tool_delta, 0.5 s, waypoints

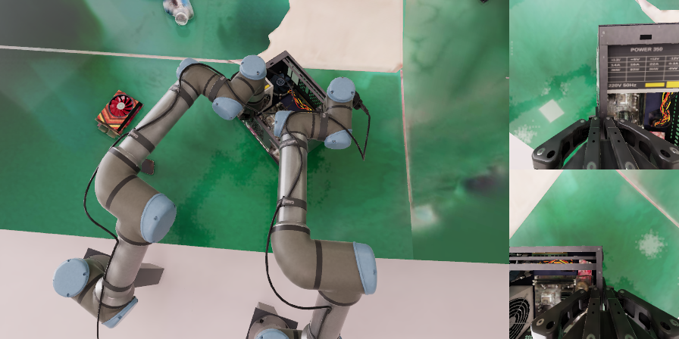R 268 1229 493, 10 100 3, 60 -3 -80, 6. L -9 1228 534, -2 100 -5, 80 5 60, 6. Camera 1396, 0 96 26, 100 0 0

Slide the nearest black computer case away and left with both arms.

R520434499501501494495 L554508495499499493495
